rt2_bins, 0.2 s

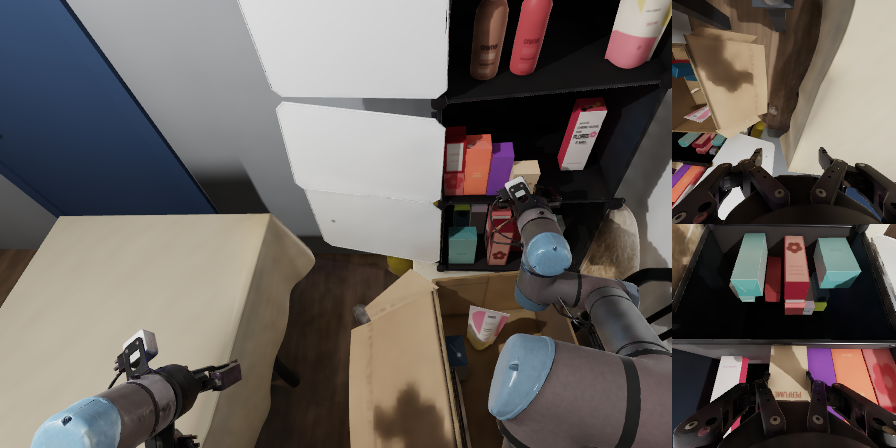R 850 -366 387, 92 -14 -37, 15 99 0, 54. L 377 316 590, 51 1 -86, -3 100 -1, 88. Camera 160 -42 1254, 59 15 -79, -1 -98 -20

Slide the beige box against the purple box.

0 128 128 128 128 128 128 61 128 128 128 128 128 128 0
